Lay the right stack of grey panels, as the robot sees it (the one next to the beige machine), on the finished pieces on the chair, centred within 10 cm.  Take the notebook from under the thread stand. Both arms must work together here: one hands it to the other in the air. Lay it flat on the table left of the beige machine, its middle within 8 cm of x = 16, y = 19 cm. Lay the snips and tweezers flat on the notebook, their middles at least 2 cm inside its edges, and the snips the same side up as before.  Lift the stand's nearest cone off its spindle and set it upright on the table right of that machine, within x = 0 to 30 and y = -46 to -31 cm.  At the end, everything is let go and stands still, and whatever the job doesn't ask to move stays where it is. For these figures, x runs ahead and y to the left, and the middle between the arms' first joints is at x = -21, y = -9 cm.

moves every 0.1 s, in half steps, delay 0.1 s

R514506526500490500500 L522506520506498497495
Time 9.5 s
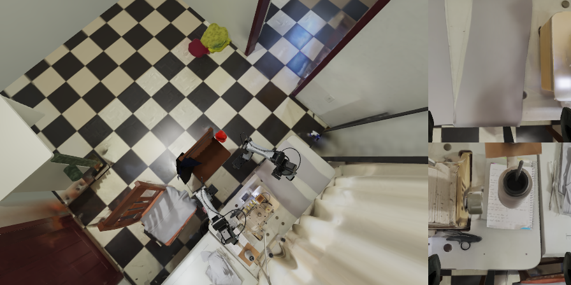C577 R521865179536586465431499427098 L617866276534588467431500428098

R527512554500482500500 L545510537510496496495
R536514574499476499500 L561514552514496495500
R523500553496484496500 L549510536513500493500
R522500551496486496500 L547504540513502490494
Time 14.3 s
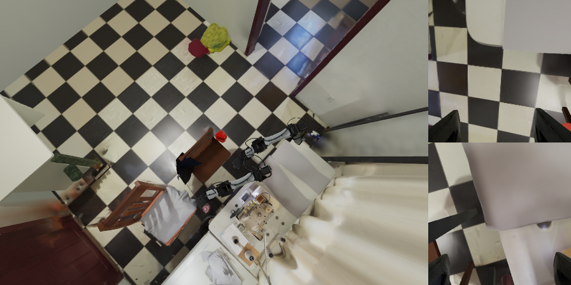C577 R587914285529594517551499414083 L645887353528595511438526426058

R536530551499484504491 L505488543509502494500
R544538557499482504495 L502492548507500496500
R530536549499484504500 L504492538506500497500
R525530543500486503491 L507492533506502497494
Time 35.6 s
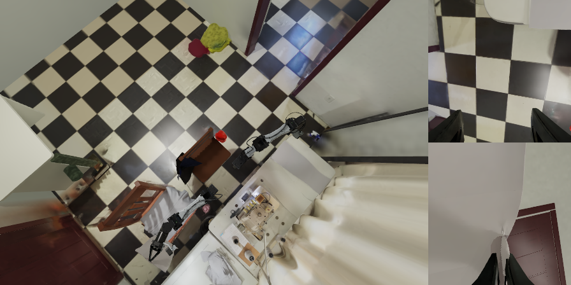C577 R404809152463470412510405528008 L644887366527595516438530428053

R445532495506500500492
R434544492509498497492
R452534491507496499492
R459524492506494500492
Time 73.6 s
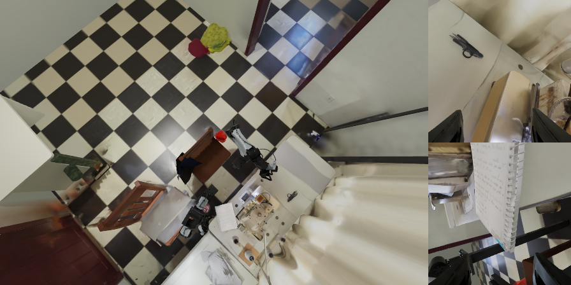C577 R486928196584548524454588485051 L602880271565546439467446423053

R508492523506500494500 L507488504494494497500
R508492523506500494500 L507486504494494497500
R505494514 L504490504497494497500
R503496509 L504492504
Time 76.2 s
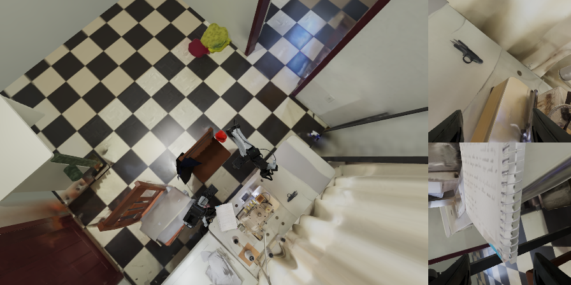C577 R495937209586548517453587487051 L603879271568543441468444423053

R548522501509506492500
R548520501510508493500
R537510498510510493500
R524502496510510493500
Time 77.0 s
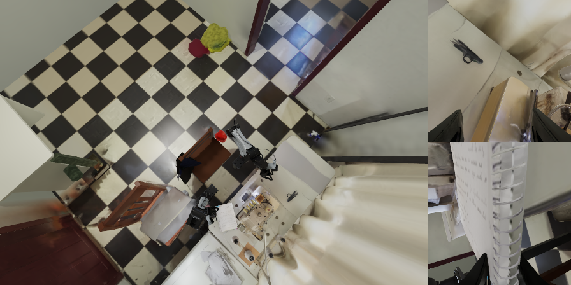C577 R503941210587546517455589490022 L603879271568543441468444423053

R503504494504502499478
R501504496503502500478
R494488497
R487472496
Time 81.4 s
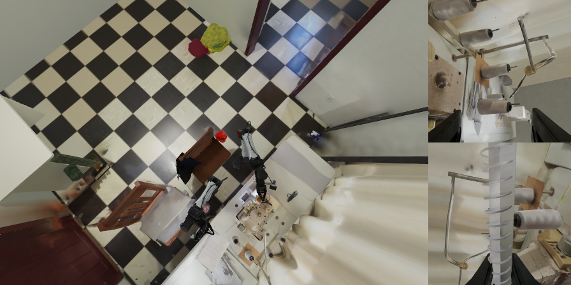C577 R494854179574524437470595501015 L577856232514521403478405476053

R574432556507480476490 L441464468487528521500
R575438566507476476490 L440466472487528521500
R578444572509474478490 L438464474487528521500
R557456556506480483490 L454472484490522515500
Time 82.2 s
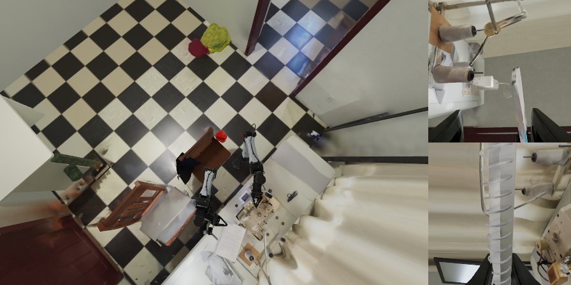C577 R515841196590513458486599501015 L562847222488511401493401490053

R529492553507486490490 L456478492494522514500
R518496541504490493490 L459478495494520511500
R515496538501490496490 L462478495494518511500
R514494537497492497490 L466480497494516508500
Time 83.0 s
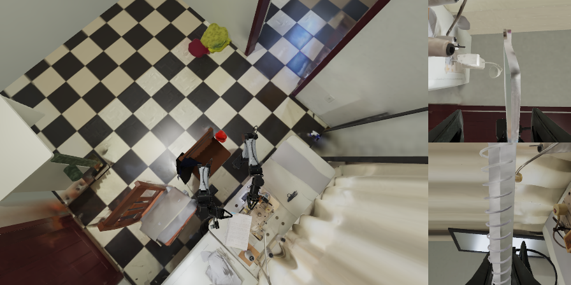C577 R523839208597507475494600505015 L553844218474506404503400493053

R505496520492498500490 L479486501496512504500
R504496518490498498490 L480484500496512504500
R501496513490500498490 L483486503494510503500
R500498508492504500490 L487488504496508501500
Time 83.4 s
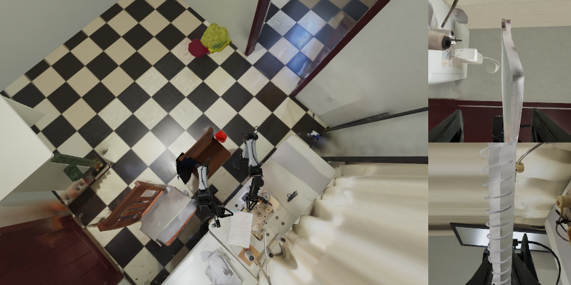C577 R524838211598506479496600506015 L551843218471505404505400493053

R497498506490504501490 L490490504496506501500
R497498506490504501490 L491492506496506501500
R496498504489504503490 L490492504497506500500
R497498503489504503490 L493496504
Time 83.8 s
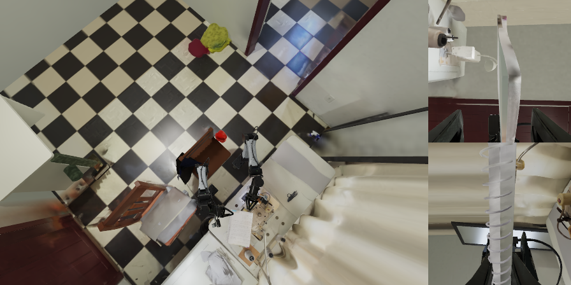C577 R524838212598505479496600507015 L550842218470504405505400494053

R497498503489504503490 L496496504
R497496503490504501490 L497496503
R499498501493502501490
hold
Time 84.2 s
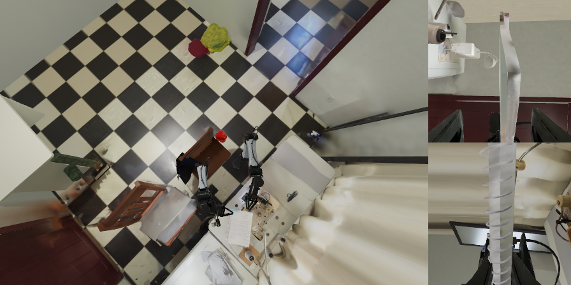C577 R524838212597505478496600504015 L550842218468504405505400494053

hold
hold
hold
hold
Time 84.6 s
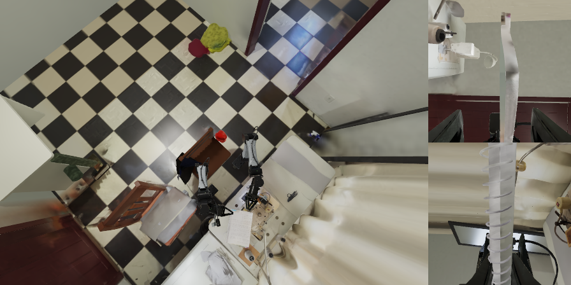C577 R524838212597505478495600502015 L549842218468504405505400494053

hold
L492500486499494499500
L485500473499488499500
L492502472500486500500
L505510465501486499500
L509510463501488499500
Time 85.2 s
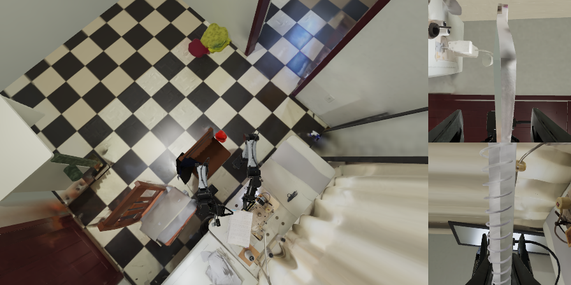C577 R524838212597505478495600502015 L545841216468503405505400495053

L506508463500492500500
L506508475500494500500
L505508479501494499500
L502504479
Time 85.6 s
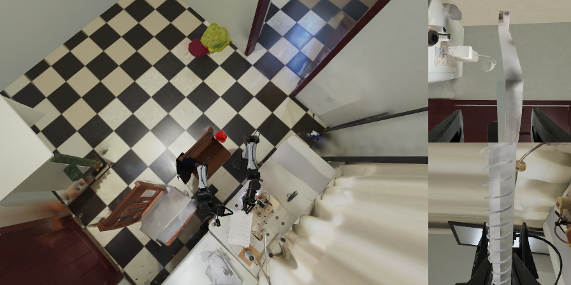C577 R524838212597505478495600502015 L545841212470503405505400496053

L502506473
L502508473
L503510475
L503508480
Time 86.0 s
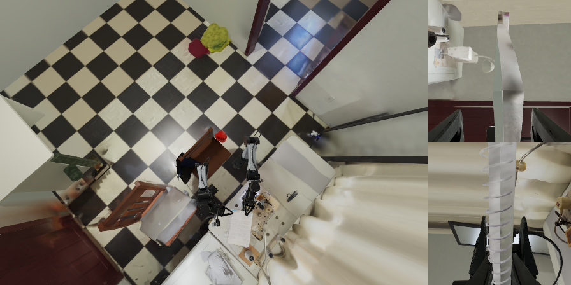C577 R524838212597505478495600502015 L545841210471503404505400496053

L506506486
L504506490500496500460
L504506490500496500460
L504508490501496499468
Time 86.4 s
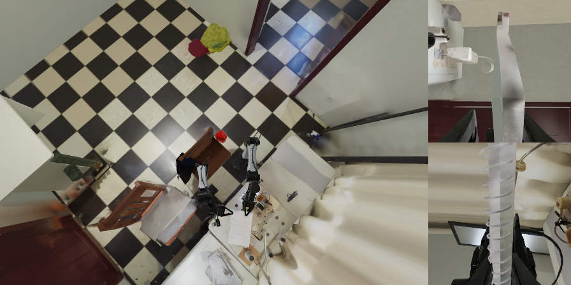C577 R524838212597505478495600502015 L545840209471502404505400497024

L504518490506496500484
L504516490504496499485
L504516493504498499485
R500496503 L504516493
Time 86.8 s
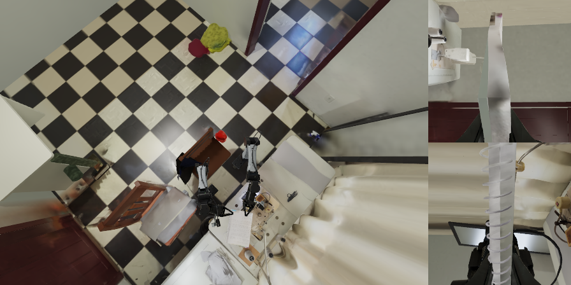C577 R524839212597506478495600503015 L545840208471501404505400497016

R500496503 L504516493
R499496501 L503516494
R500496503 L504514496
R500496503 L504514496
R500496503 L504514496
R500496503 L504514496
R500496503 L504512496
L503512497
L500512497
L500512497
R500496503 L500512497
L503512497
L503512497
L500512497
L500510497
L500510497
L501508499
L500508500
L500506500
L500506500
L500506500
L500506500
L500506500
L501506499
L501506499
L500506500
L500506500
R500498503499500499540 L500506500
R500498503499500499540 L500506500
R500504503503500500538
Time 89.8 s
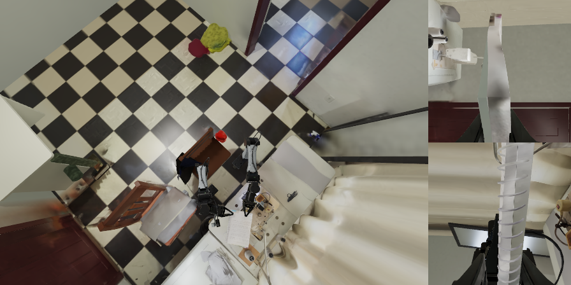C577 R524837212597505476495600500040 L544842208471503404505400495016

R501512501508496500512 L503486503
R501512501507496502505 L503482503
R503512500506496500500 L503478506493498501490
R501510499506496500500 L501478507493498501490
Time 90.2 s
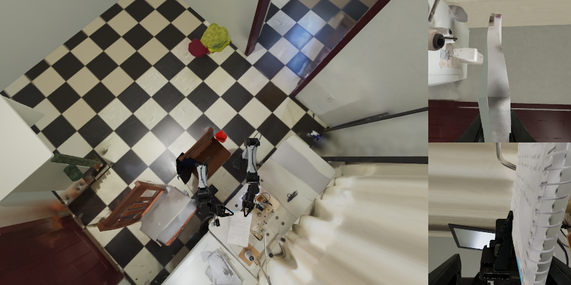C577 R524837212597505475495600500065 L544844207471506404504400493016

R501510499 L501478507494500503490
R488512470506512500500 L501478507494500503490
R473512443506530500500 L498478507494502503490
R456514420507544502495 L514480517494502503490
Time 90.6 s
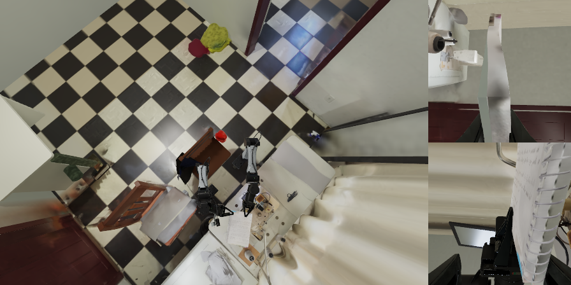C577 R523837212597504475496600501065 L545844207473506404504400493016

R448516409507552502495 L528482526494502503490
R446516413507550502495 L519498551497510503490
R447518420508546503500 L495500578496522501490
R446522421510544502500 L473498596494532500490
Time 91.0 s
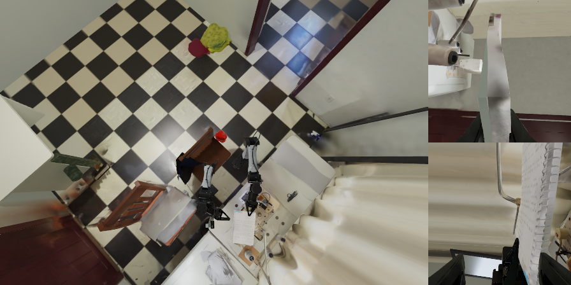C577 R517837203589504455496600501059 L551849209477509403504401490016

R459520434510534502500 L469482574492528500490
R453526429507532507500 L465488570493530501490
R446530416505534511500 L465504573494530503490
R435532404501538516500 L466520586497532503490
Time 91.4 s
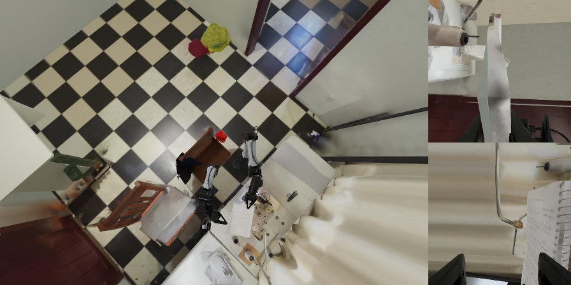C577 R512837197583505444495600502058 L550853220468510406502401489016

R449530424501532513500 L468504567494528503490
R450534426498528518495 L468502567493528501490
R449540421498528524495 L469512572494528503490
R441548407498528530500 L470524582496528501490
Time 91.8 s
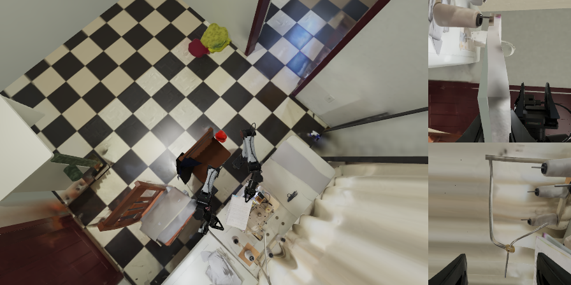C577 R507839188577509436490599501055 L549859230461511409501401488016

R450542423500526525500 L471508562496524501490
R456544431498522527500 L491508556494516500490
R460546436498518530500 L513514554494508500490
R459550431498516533500 L527526560494502500490
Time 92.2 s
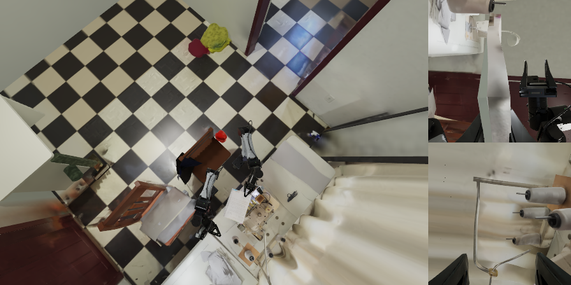C577 R502843178571515431479598500054 L549865238457512410500401487016

R460560427499514537495 L537512547493494498490
R467564429499512540495 L548500535492488497490
R473558440498510538500 L545488523492488497490
R474560442498508538500 L549486519494484497490
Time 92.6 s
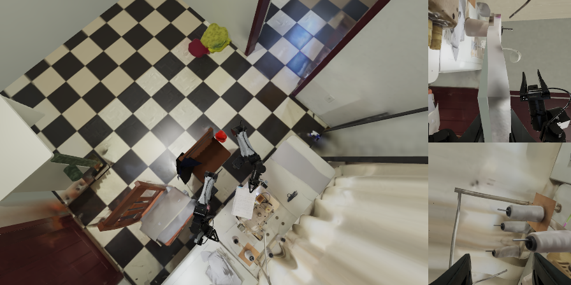C577 R499850169567523429465594499049 L561870244469512406500401488016

R474562442498506541500 L553480518493482496490
R478556449499504537500 L545478515493484496490
R480560450499502540500 L549474516493482496490
R481566452501502541500 L556470518493478496490
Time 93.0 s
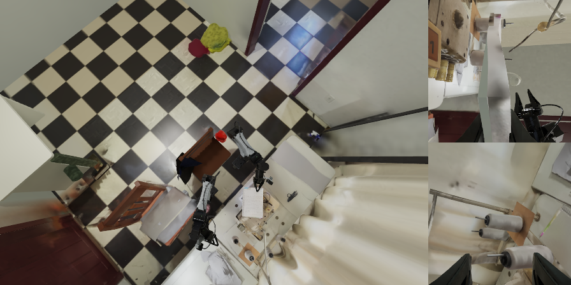C577 R497857161564532430452588497049 L572870246485512402500401488016

R482558459499502537500 L549466516493482496490
R482562459501500538494 L551462518493480493490
R484566457501498538494 L556454521492476491490
R485562462502498537500 L552448519492478491490
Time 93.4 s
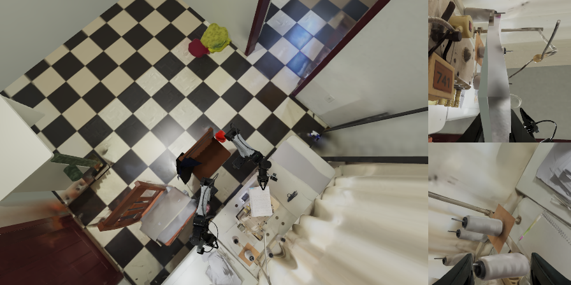C577 R497863156561540432440579493045 L584870249501512401500401488016

R485564464502498537500 L555444522492476491490
R486564466501496538500 L562440526492474489490
R486562469502496537500 L556440526492476489490
R486566469502494537495 L556444529495476489490
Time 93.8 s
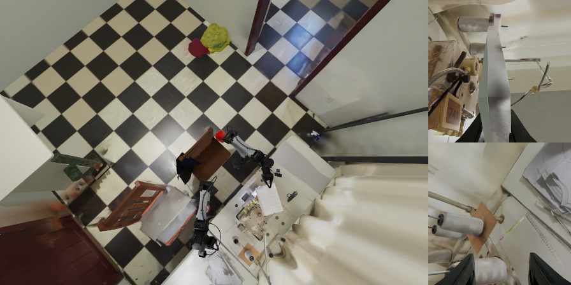C577 R497870151559548435430570489044 L596869253519513403500401487016

R489566469502494540495 L559448532496476487490
R489566472502494537500 L557448533496476487490
R489564474502492537500 L557454536497478489490
R486564474502492537500 L557456539499478487490
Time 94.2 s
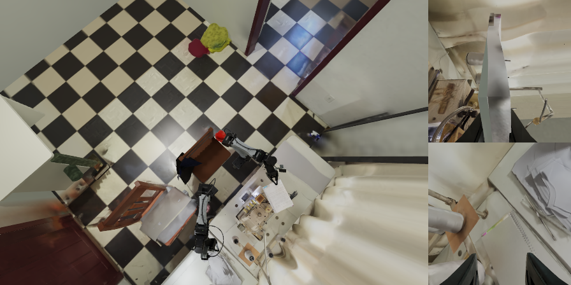C577 R498877147556555438422560483039 L607869259536515408500401484016

R489564474504492535500 L559458543502478487490
R490566476505490537495 L556468543504480490490
R492566477504490535495 L553478543506484492490
R492566480504490535500 L553482543507486490490
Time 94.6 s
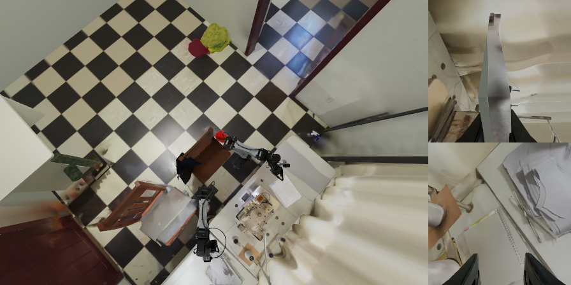C577 R499884144553562442416549477036 L620873267551521416505402479016

R489554486504494530500 L531470526503494489490
R490554484504492530500 L524478522504500490490
R490558481504490530500 L524488524506502494490
R493566482507488533500 L532506530509502497490
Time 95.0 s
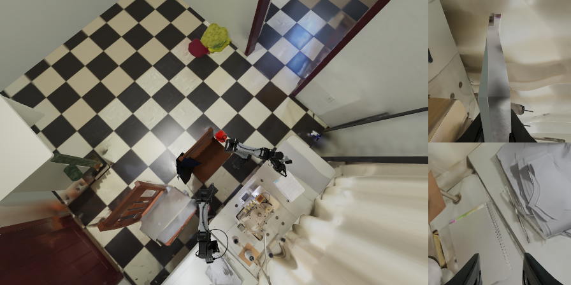C577 R500889142550567445413540470035 L628878274558527423509404473016

R490556487505494528500 L520490514504506493490
R490554487504492527495 L508496506503514494490
R492556486504490530495 L501512504503518500490
R495566483505488531500 L504534507504520507490
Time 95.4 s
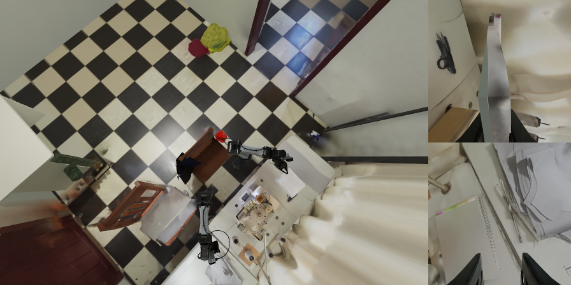C577 R501895140547572449412532464031 L632886280560535428513407466016

R493556487504492527500 L499514499501520501490
R492554486504490527500 L489518494497524503490
R493558484504488530500 L483528494494526503490
R499570482505486531500 L480550497493528510490
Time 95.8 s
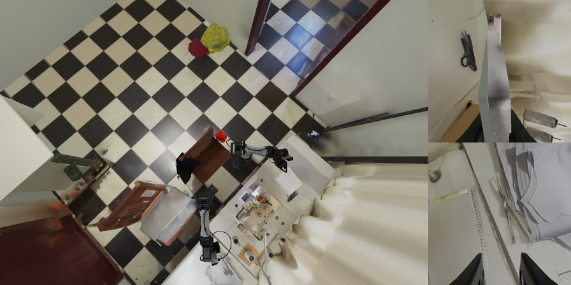C577 R502900138544576452413524458030 L634895283554543428518410460016

R495560489505490528500 L479534493491526508490
R496560484504490527500 L470532492487526510490
R499562479504490527500 L468532495483528508490
R506574477505488528500 L462550498480530514490
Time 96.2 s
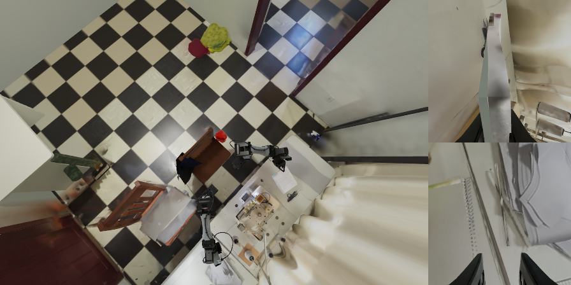C577 R504907136541580456415517451030 L632906285545548425523412457016

R499564487505492526500 L469530491480526508490
R505568482504492524494 L479520484480520497490
R510572473504492524494 L489514480480516491490
R515582472507492524500 L488524481482512495490
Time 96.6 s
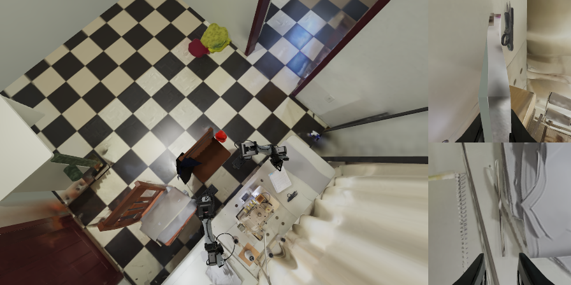C577 R508913132538582458417510445026 L629917287537550422525413457016

R503570486507496521500 L486512483482510501490
R499558487505498520500 L488502484483508503490
R499550487503498517500 L489504486487506504490
R502556487504498518500 L489506489487506504490
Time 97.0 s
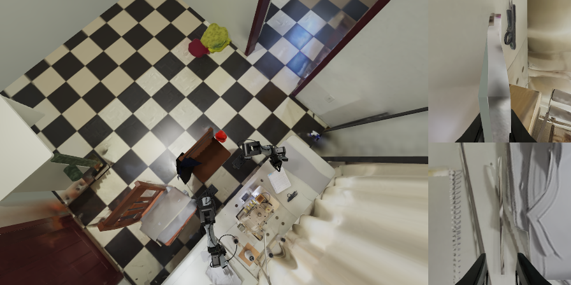C577 R511920128536584461420507441024 L629921286537546419521411459016

R500556494505498517500 L489506489489506505490
R497550494505500517500 L489508491490504507490
R494544494504500516500 L489508491490504507490
R494542494504502516500 L489510491491504508490
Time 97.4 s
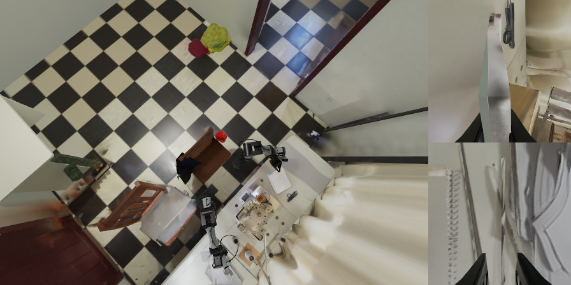C577 R514925127535585462421505439024 L629922286536544418520410460016

R493544496505502514500 L489510491493502507490
R493544496505502514500 L487512493494502508490
R492542497505502514500 L489512494494502508490
R489538500504502513500 L489510494494502508490
